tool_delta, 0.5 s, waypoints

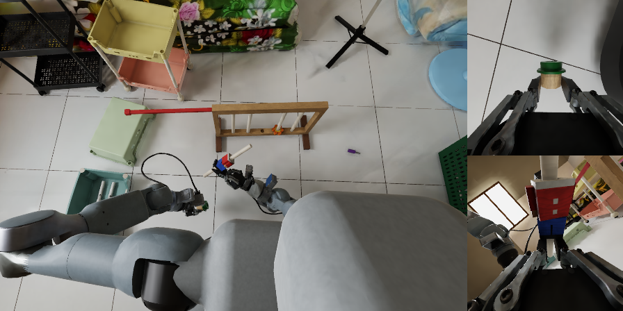R -73 984 226, -89 -23 38, 16 63 76, 15. L -142 1115 88, 36 93 -1, 24 -10 -97, 36. Camera 1201, 0 96 28, 100 0 0

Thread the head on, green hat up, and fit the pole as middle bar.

R500500501500500500485 L585493402464507499464
